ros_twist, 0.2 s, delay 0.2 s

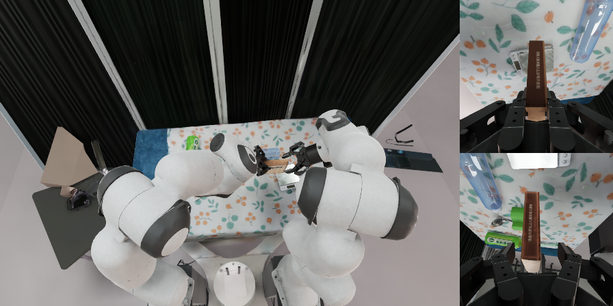R 396 -264 202, 9 74 -66, -99 0 -13, 57. L 404 -183 195, 11 -60 -79, 99 0 13, 18. Camera -101 -4 1174, 51 -2 -86, -9 -100 -2

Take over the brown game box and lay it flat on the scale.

right_twist: {linear: {x: 0.002, y: 0.000, z: -0.002}, angular: {x: 0.00, y: 0.00, z: 0.00}}
right_gripper: {position: 0.057}
left_twist: {linear: {x: 0.006, y: -0.003, z: 0.005}, angular: {x: 0.00, y: -0.02, z: 0.02}}
left_gripper: {position: 0.000}
